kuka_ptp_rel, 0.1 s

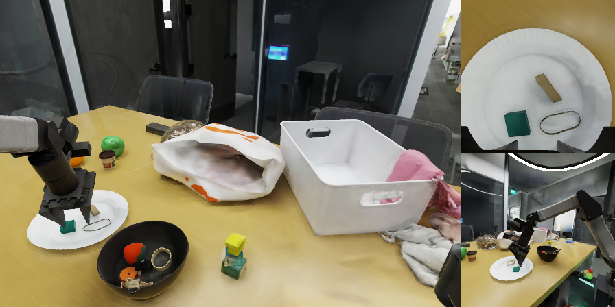R joints 27 124 99 -43 -3 -6, 413 214 42, 31 21 -93, 56 -83 0, 50. Camera 90 -300 483, 83 32 -46, 37 -93 1

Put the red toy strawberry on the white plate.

PTP_REL {A1 -0.34, A2 -0.57, A3 0.71, A4 -1.17, A5 -0.24, A6 -0.21}
GRIP(50.1)
